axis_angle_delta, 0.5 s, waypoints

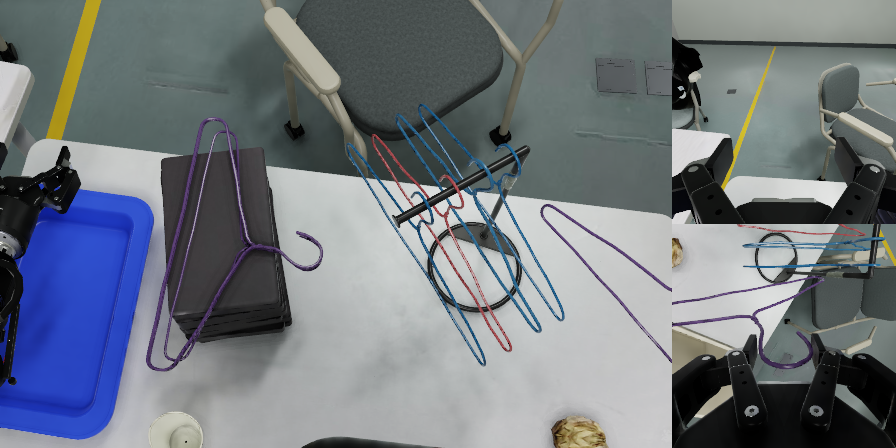R 392 -342 450, 36 27 -89, 70 55 45, 55. L 484 518 272, 95 9 -29, 9 -100 0, 87. Camera 78 22 1250, 34 6 -94, 16 -99 0

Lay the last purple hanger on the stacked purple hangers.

right position: -8.2 7.2 -3.8; rotation: 0.80 0.42 0.43 23.6; gripper: 3.8
left position: 0.0 0.0 0.0; rotation: 0.31 0.07 0.95 0.1
